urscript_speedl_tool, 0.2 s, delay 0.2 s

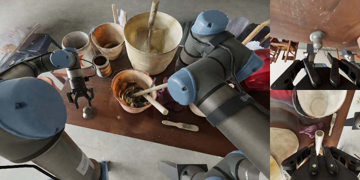R 201 520 294, 2 100 0, -2 0 -100, 21. L -291 694 224, 16 62 -77, 98 1 20, 67. Camera 790, 0 90 43, 100 0 0

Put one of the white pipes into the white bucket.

speedl(in_tool([0.041, -0.002, -0.034, 0.00, 0.00, 0.00]), a=5) # right
rq_move(255) # right
speedl(in_tool([0.000, 0.000, 0.000, 0.00, 0.00, 0.00]), a=5) # left
rq_move(60) # left
